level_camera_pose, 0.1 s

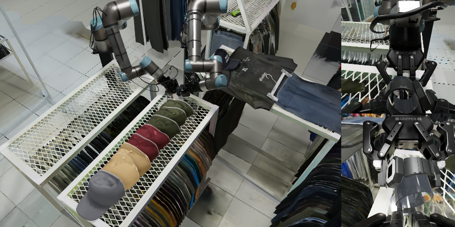R 24 1286 1220, 71 61 -36, -45 -1 -89, 14. L 37 1239 1210, -74 57 36, 44 1 90, 66. Camera 1309, -2 77 63, 100 3 0
R506821555571561464455499411014 L509810552426557536544501590066

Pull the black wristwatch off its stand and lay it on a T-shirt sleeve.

R506821555571561464455500410000 L511810552426557536544500590026
